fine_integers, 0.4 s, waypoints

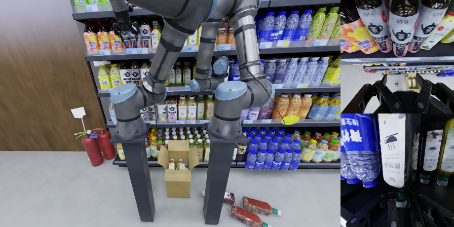R 530 -362 171, 92 -38 6, 38 93 0, 30. L 376 287 310, 49 -1 -87, -1 -100 0, 88. Camera -561 -11 256, 90 6 -43, 5 -100 -4
53042,-36186,17057,2919,14858,-3100,3031,37591,28724,31013,30342,-194,8011,8759

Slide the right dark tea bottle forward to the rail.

52825,-36222,16447,2937,15055,-3091,1537,37592,28723,31015,30341,-194,8012,8760
